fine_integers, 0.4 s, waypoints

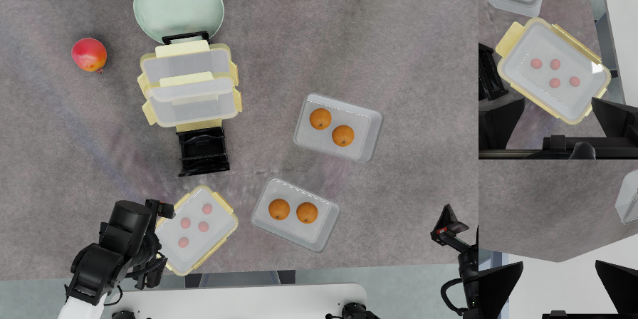R 280 -471 177, 68 -26 -68, 52 82 21, 92. L 258 143 145, -10 -26 -96, -98 22 4, 92. Camera 447 -16 856, -4 0 -100, -3 -100 0
28032,-47078,17700,7486,21994,-358,9240,25765,14318,14471,18168,-22466,2038,9181

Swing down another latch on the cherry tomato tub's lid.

28035,-47064,17657,7483,21991,-350,9240,27413,6614,13588,20963,-23609,-514,9217
